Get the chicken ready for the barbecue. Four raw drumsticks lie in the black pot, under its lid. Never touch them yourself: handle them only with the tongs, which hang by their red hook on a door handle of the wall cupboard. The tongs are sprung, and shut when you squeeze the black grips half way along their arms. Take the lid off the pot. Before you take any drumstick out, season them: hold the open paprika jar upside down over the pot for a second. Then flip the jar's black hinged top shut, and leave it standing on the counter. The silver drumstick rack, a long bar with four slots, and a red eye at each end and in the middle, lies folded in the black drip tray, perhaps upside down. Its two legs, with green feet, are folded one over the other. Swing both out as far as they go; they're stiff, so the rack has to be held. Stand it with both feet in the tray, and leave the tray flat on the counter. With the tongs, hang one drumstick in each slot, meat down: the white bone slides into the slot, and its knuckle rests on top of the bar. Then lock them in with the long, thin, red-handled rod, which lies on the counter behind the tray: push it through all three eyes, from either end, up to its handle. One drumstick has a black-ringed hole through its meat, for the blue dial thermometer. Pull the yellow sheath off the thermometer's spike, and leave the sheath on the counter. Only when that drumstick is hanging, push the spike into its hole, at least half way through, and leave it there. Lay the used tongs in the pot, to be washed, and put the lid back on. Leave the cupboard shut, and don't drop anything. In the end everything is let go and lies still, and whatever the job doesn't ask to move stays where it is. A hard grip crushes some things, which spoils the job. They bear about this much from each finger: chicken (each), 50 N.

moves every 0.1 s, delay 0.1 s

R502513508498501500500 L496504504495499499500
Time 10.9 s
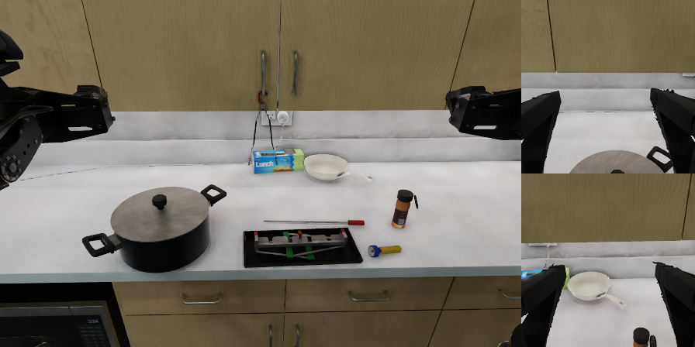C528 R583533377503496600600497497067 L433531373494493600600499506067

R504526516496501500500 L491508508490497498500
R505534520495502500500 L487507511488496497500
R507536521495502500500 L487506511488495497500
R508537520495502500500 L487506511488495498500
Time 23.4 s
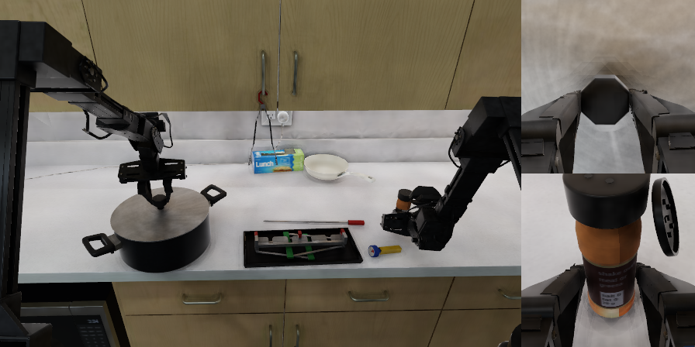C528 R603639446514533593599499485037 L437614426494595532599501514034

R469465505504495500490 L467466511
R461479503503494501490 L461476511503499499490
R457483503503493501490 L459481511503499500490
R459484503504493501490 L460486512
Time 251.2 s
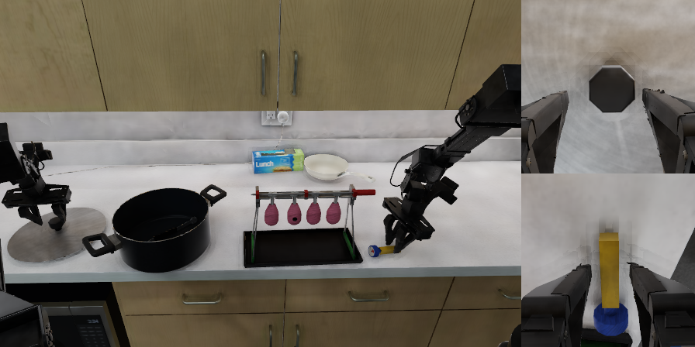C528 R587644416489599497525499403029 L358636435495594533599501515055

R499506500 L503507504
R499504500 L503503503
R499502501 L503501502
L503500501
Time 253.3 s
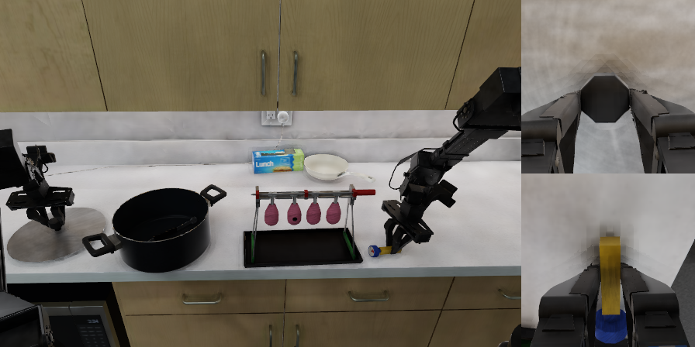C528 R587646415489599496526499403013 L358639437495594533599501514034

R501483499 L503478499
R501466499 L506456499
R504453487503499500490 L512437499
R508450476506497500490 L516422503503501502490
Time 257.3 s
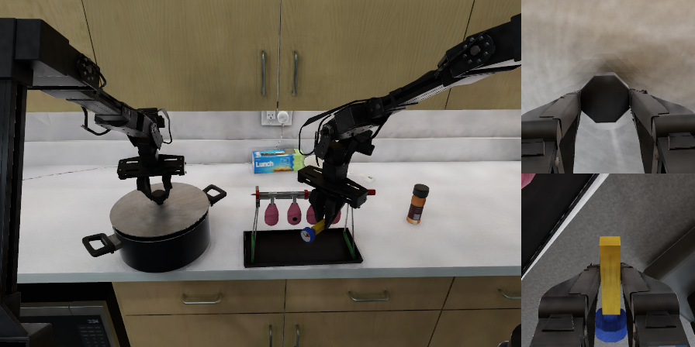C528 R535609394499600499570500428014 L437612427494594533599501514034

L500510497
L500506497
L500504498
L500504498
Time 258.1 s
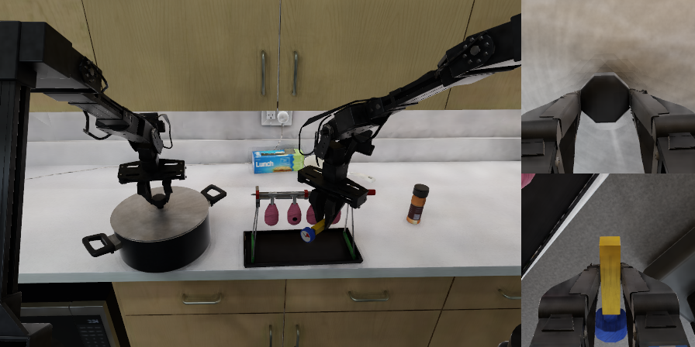C528 R535609394499600499570500428014 L436614427494594533599501514034

hold
L501502499
L501502499
L501502499
L501502499
L501502499499500500525
L500501499499500500525
L501501499499500499521
L498498501
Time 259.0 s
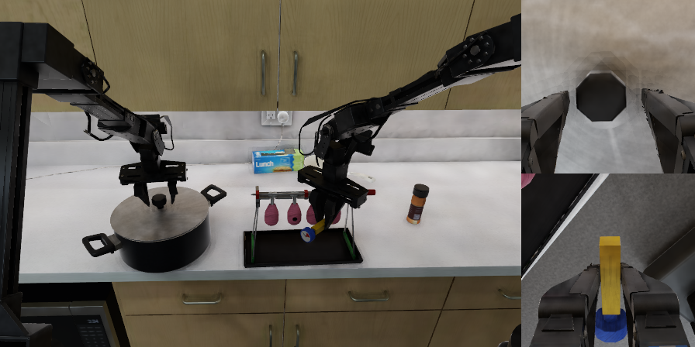C528 R535609394499600499570500428014 L437615426494595532599502513056

L497498501
L497498501
L497498502
L497498502
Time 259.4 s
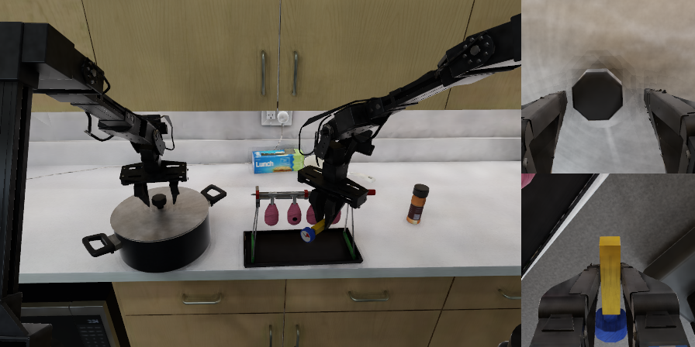C528 R535609394499600499570500428014 L438615426495595532599501513058

L497498502
L499498502
L499498501
L503479493502501500500
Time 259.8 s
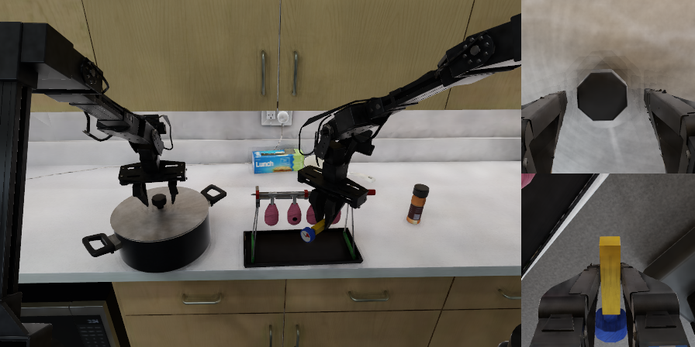C528 R535609394499600499570500428014 L437615426495595532599501514058

L507460484503501500500
L517457477507505499500
L526467474510508498500
L529478475510509497500
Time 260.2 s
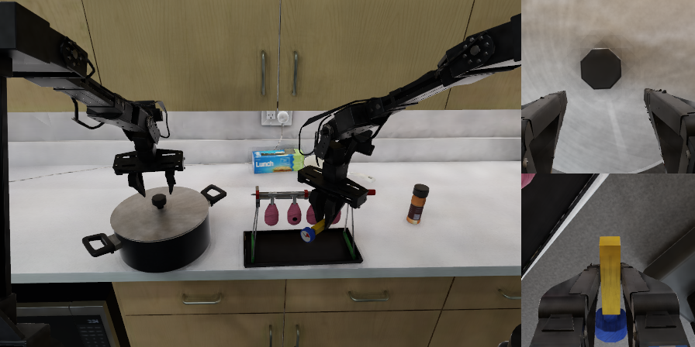C528 R535609394499600499570500428014 L439604422496593537599500511058

L533486475510510497500
L535491474511510497500
L534495476511510497500
L536498476511511497500
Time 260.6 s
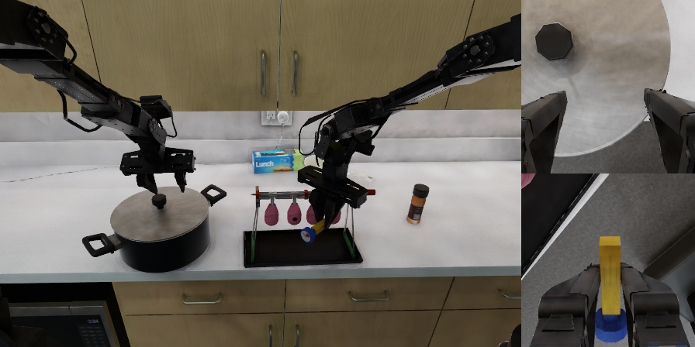C528 R535609394499600499570500428014 L449599414503587549600496500058

L537502476511511497500
L537504476510510497500
L538506476510510497500
L538507475510511497500
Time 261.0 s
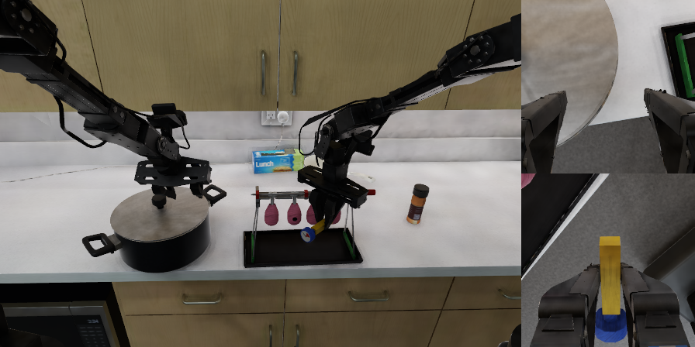C528 R535609394499600499570500428014 L461599408512579560599494487058

L538507475510511497500
L539508475510511497500
L538509474509511497500
L537510475508510497500
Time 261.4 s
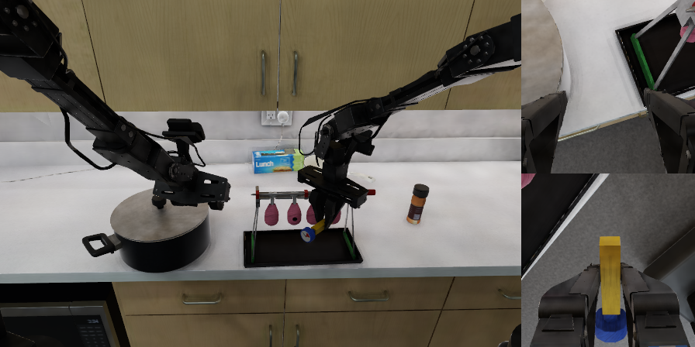C528 R535609394499600499570500428014 L475600401523570568596494473058

L536511474508511497494
L536513473508512497494
L533513473507512497500
L533513472507512497500
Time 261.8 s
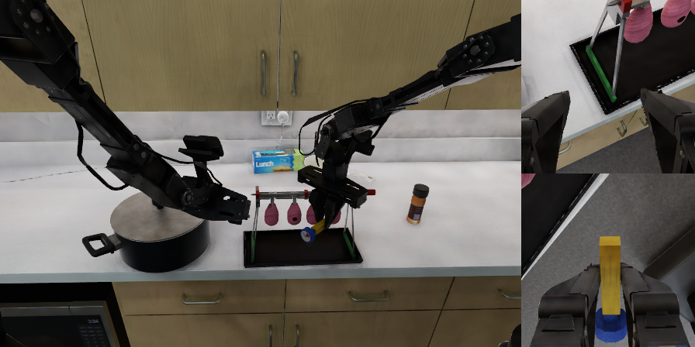C528 R535609394499600499570500428014 L486600396533561572592495462053

L534512471507513497500
L531511473507512498500
L531509473507513497500
L533509471507514497500
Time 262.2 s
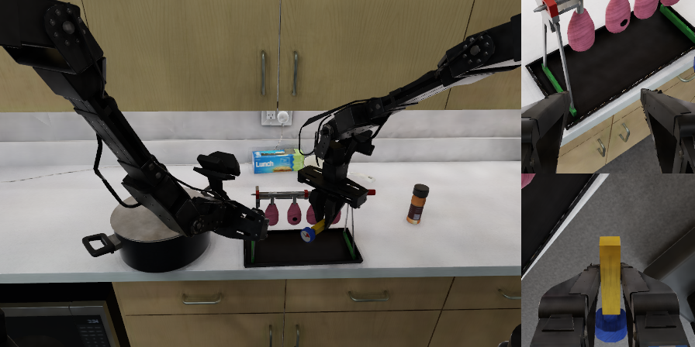C528 R535609394499600499570500428014 L499602389548550573585496447052

L527508475505512498500
L526507475505512498500
L523506479505511498500
L521507480505511498500
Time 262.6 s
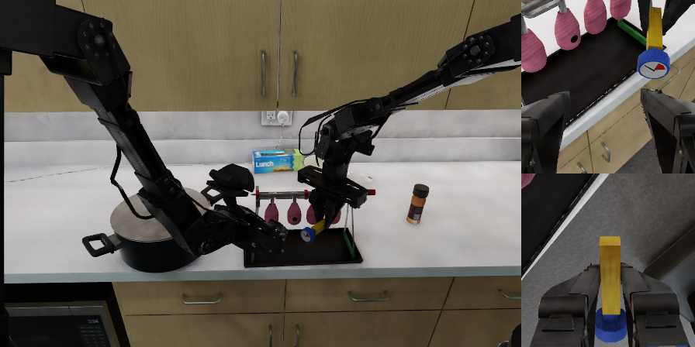C528 R535609394499600499570500428014 L510601383559540570577498436052

L517506483503509499500
L513508490501505500500
L512509495500503501500
L512509498
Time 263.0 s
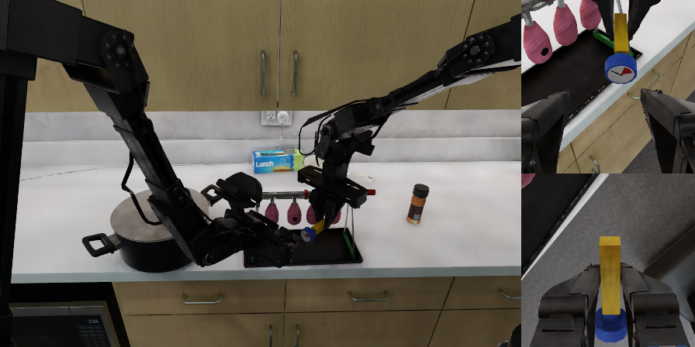C528 R535609394499600499570500428014 L515602380565536566571500430052

L509509498500502501500
L508509498
L508508498500502500500
L509508498
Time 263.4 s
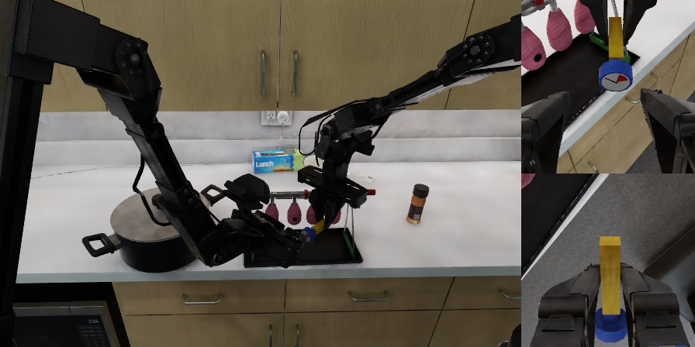C528 R535609394499600499570500428014 L518603381566535566570501429052

L508507497
L505506496
L503506494
L501506494
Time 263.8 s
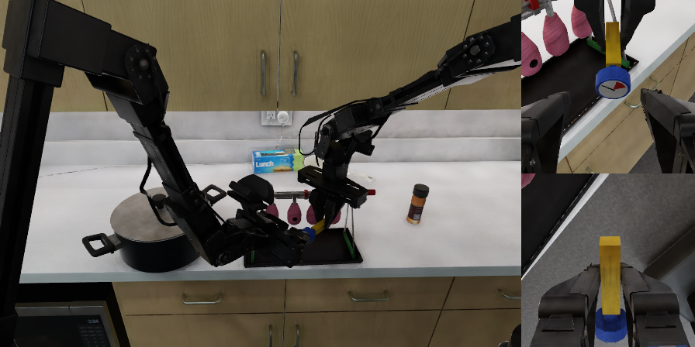C528 R535609394499600499570500428014 L520603382567534566570501428052

L502506494
L502506494
L501505495
L499503497
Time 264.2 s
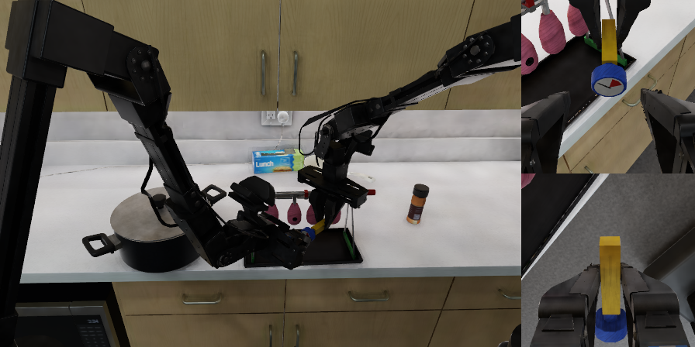C528 R535609394499600499570500428014 L521604382567535565569501428052

L499503498
L499502498
L498502499
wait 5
L505502505500502500500
L510503507
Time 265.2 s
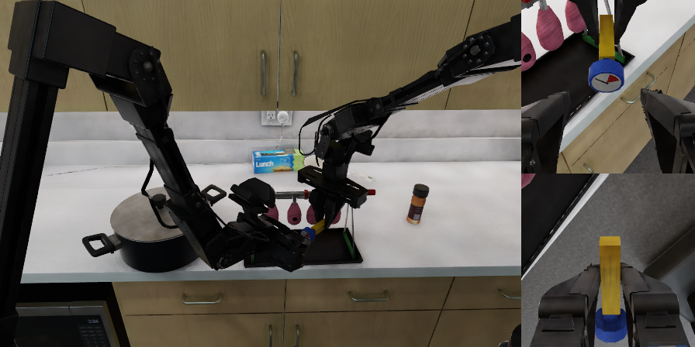C528 R535609394499600499570500428014 L521605381568536564569501427052

L511503510500502500500
L508500510
L507500509500501499492
L507500509500500499492
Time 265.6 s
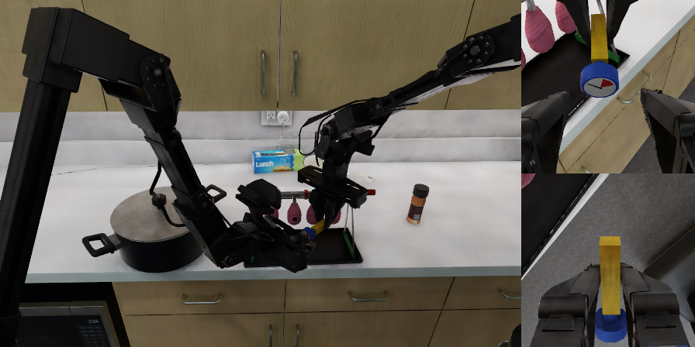C528 R535609394499600499570500428014 L524607382569537562566501425051

L507500510500500499495
L508500510
L508500509
L506498508
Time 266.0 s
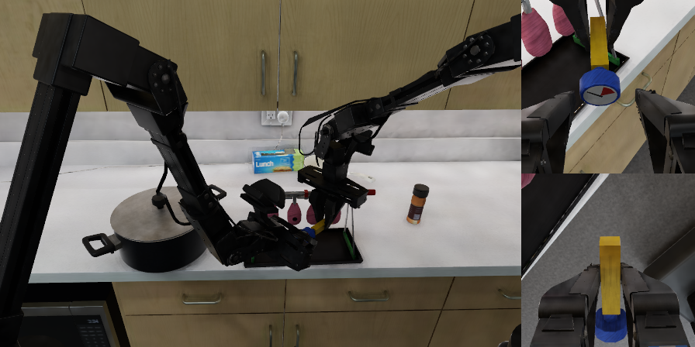C528 R535609394499600499570500428014 L526608384570537562566501425045

L504497506
L503497504
L502496504
L502495504
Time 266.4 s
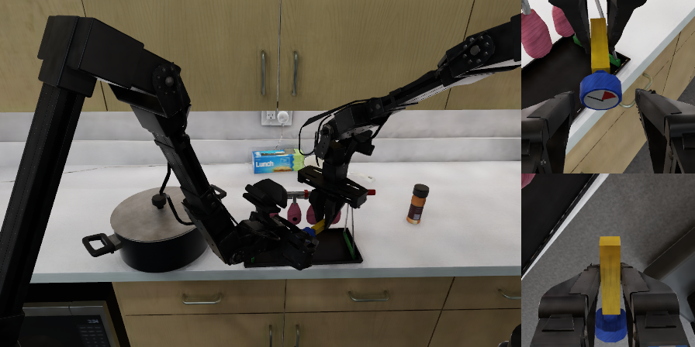C528 R535609394499600499570500428014 L526608385570537562566501425045

L502496504
L501496504
L501498503
L500498502
hold
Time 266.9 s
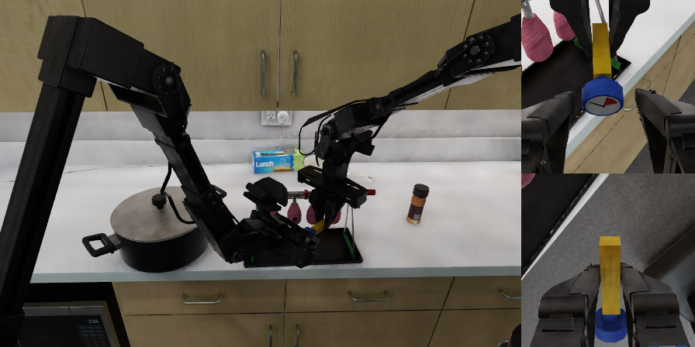C528 R535609394499600499570500428014 L527608386570536562566501425045

hold
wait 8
L500499500501500500460
L500499501501500500460
L500499500500500500470
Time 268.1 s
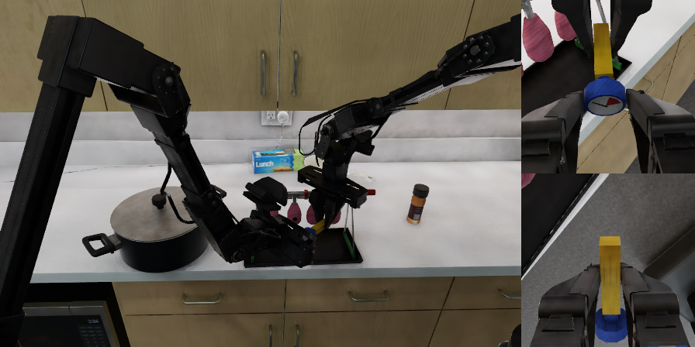C528 R535609394499600499570500428014 L527608386570536562566501425030

L500499500500500500471
R502500501 L500499500500500499471
R504500503 L500500500500500500471
R507500506 L498500499
R511500510 L496500497
R514500513 L492500494
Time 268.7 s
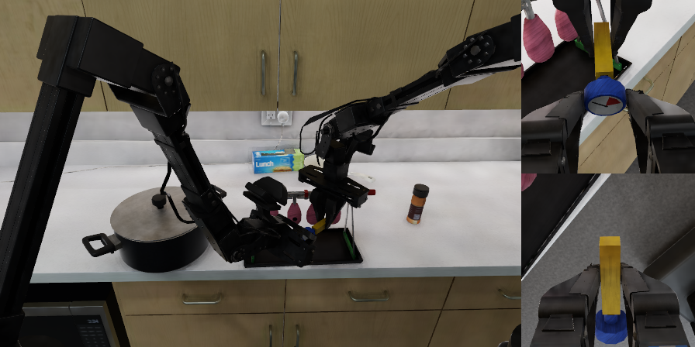C528 R535608394499600499570500428014 L527608386570536562566501425029

R519500515 L489501491
R521501516 L487500487
R516501512 L485502486
R523502504501504501490 L487501489
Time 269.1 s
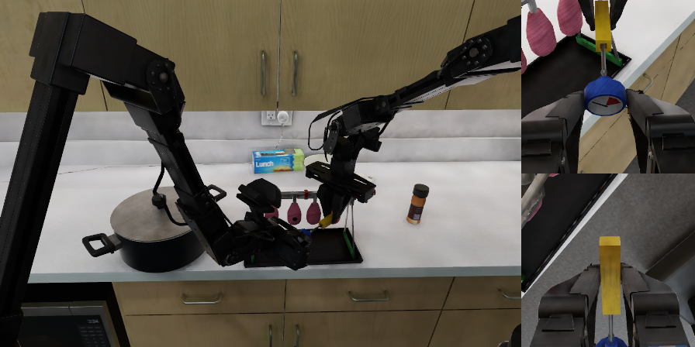C528 R540608399499600499569500428014 L524607384570536562567500425029

R532503499502508503490 L489502491
R541503496503511504490 L491504491
R543502496504513505490 L492504492
R541503496504513505490 L493504493
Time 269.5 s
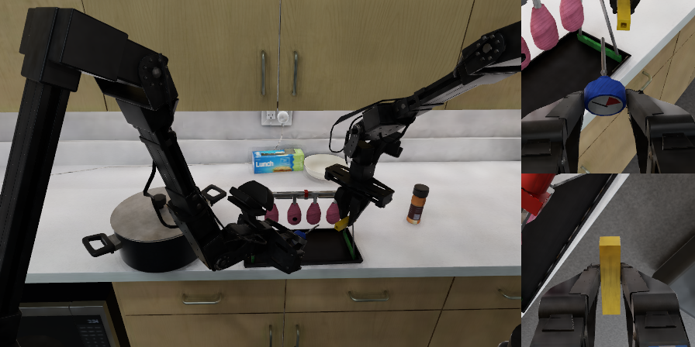C528 R549611399497600500564502423014 L521606382570535563567500425029

R539504497504512504490 L494504494
R538508499504513503490 L495505495
R539510501504513503490 L496505496
R538511502503513503490 L496505496
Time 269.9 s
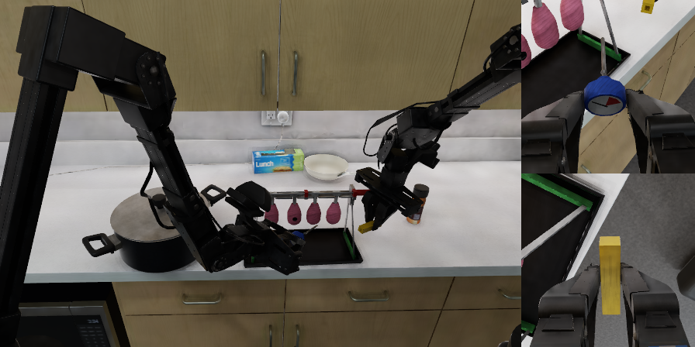C528 R565614399492600505548509413014 L520606381570535563567500425029

R537515506502514502490 L493503502498495502490
R534520509500514501490 L489502507497489502490
R531523510499513501490 L489501509496487502490
R528523518498514500490 L490501506494486501490
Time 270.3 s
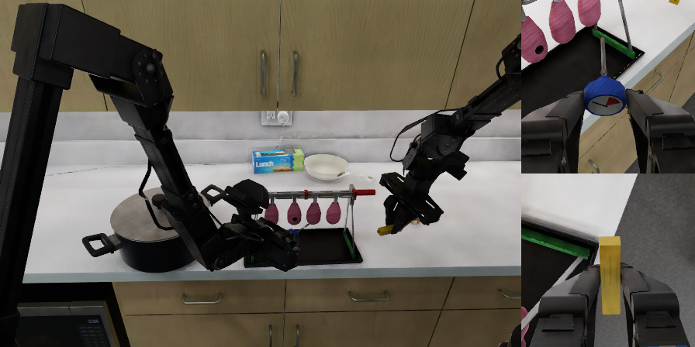C528 R578619402491599509534512407014 L517606383564536568573500431029

R526525522497514499490 L492502503494486501490
R523524523496513499490 L493501502495487500490
R518526523494512497490 L495503500495486500490
R515528525493512496490 L495503499495484499490
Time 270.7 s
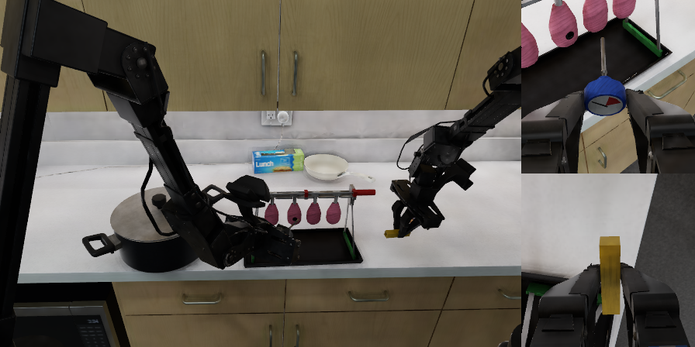C528 R586628410493600506517507402014 L513606385551541576584496446029

R510523521494510496490 L499503497496487499490
R507524516496506497490 L502505496499485499490
R504526513497504497490 L503507497501482499490
R501530507498502498490 L508513497503480501490
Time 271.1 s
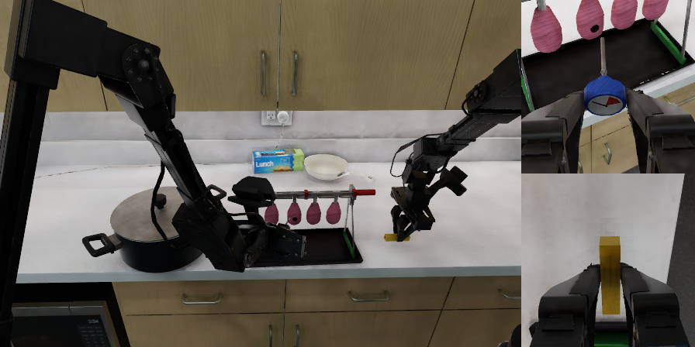C528 R590637417498600500505500400014 L512606385536542583593494463029

R498530504 L511517498505480503490
R497518503 L517522500506479503490
R497507503 L521524501506480503490
R497500504 L515519499504487503490
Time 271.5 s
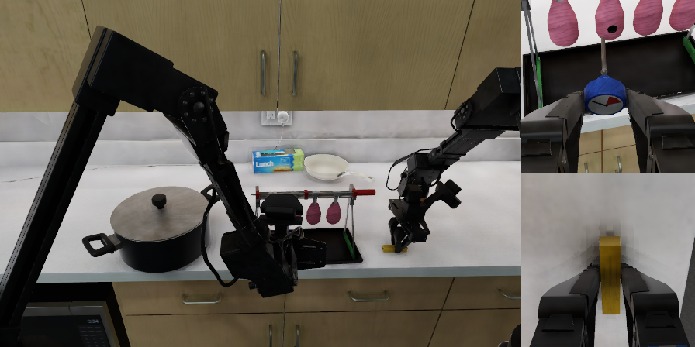C528 R591646417499600498503498400014 L516611386512536592599498488029

R497499503 L513518500502490502490
R497499502 L513517503501491501490
R497499502 L514517504501492501490
R498499502 L512514501501495501490
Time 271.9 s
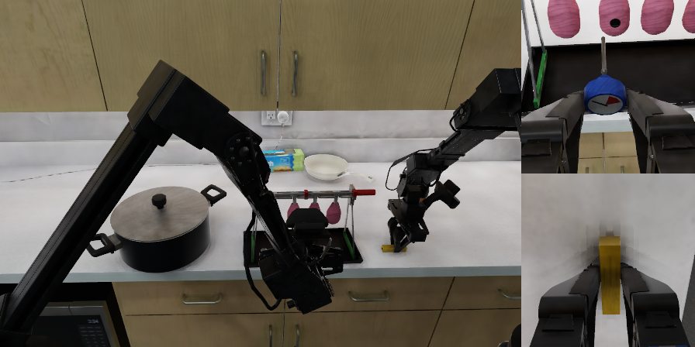C528 R590646418499600499504499400014 L520616388498533594600500502029

L509511502
L506508504
L503506506
L502507507
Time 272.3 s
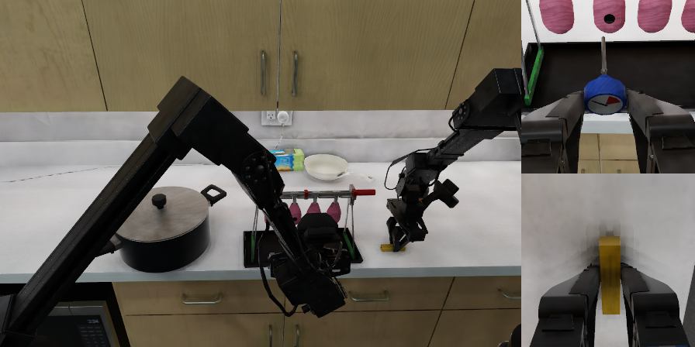C528 R590646418499600499504499400014 L522618389494532594600500506029

L501507508
L502507508499500502490
L502506504
L502505501
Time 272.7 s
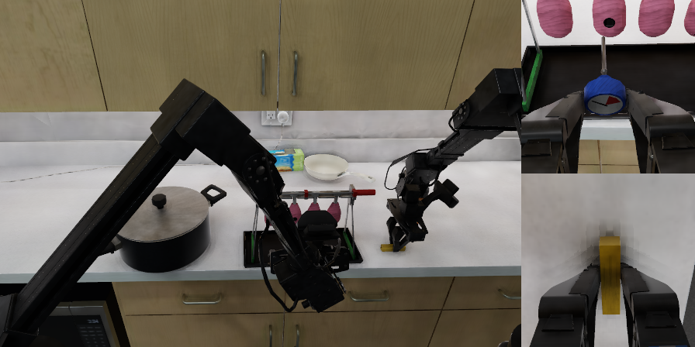C528 R590646418499600499504499400014 L522619392494532594600500506029

L502505499
L502505499
L502505499
L501504499
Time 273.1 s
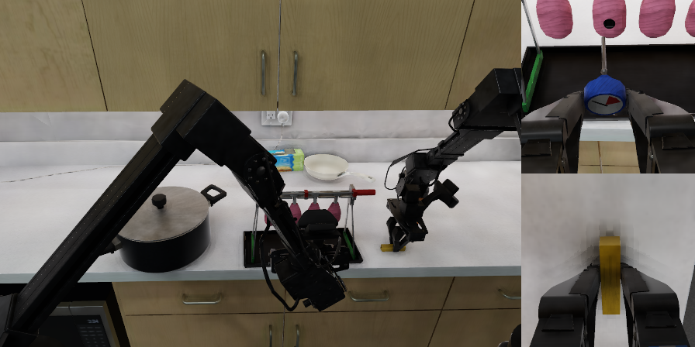C528 R590646418499600499504499400014 L522619392493533594600501507029

L501503499
L501502500
hold
hold
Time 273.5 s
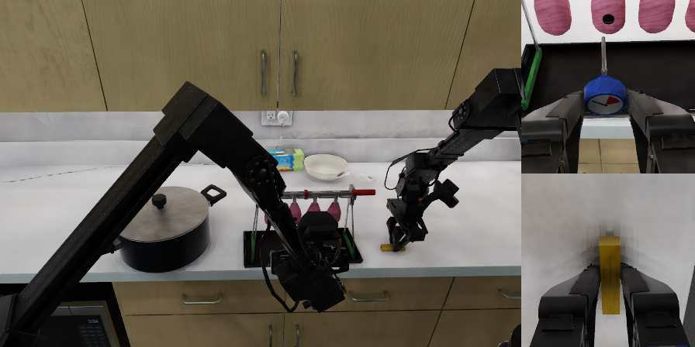C528 R590646418499600499504499400014 L523620392494533594600501506029

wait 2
R500500500500500500527
R500500500500500500527
R499500500500500500521
hold
